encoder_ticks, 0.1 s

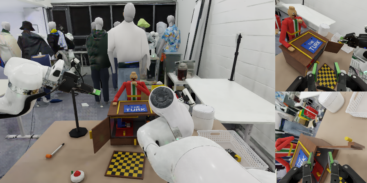R joints -29 -66 70 -151 36 156 91, 448 -156 254, 82 -20 -54, -57 -41 -71, 40. L joints -58 -45 35 -146 -40 151 56, 452 171 354, 34 -83 -44, -80 -50 32, 42. Camera -309 -22 623, 94 0 -33, 0 -100 -1
1720,1292,2847,335,2453,3823,3082,40,1394,1541,2451,383,1590,3767,2690,42

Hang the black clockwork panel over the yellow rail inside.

1721,1282,2766,312,2494,3750,3153,40,1394,1541,2451,383,1590,3767,2690,42
